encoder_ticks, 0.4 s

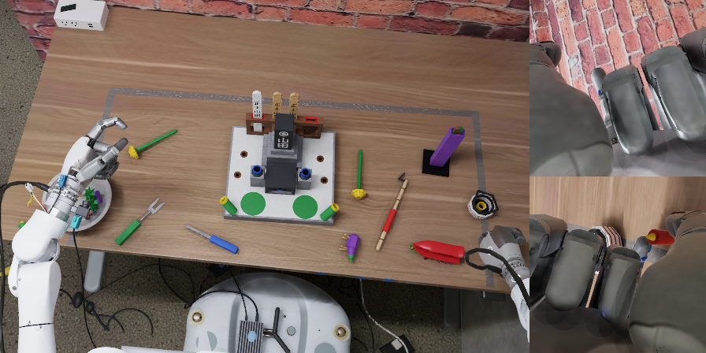R joints -99 -52 34 -103 -113 30 -15, 413 -555 38, 44 -56 -71, -79 -62 0, 24, tips -23 -147 238, -21 -178 239, -2 -142 143, 18 -144 136, 36 -150 126. L joints 82 27 -29 -115 -40 7 -30, 482 332 321, 37 -91 17, 89 29 -35, 35, tips -48 141 232, -46 183 233, -14 143 136, 7 145 130, 26 151 122. Camera -9 -10 1352, 38 4 -92, 10 -100 0
923,1455,2430,879,764,2387,1883,24,-23,-147,238,-21,-178,239,-2,-142,143,18,-144,136,36,-150,126,2981,2355,1717,741,1596,2124,1708,35,-48,141,232,-46,183,233,-14,143,136,7,145,130,26,151,122

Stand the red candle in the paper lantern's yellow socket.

923,1454,2430,877,765,2387,1884,7,-20,-153,235,-18,-170,235,-2,-142,143,18,-144,136,36,-150,126,2981,2355,1717,741,1596,2124,1708,36,-48,141,232,-46,183,232,-14,143,136,7,145,130,26,152,122
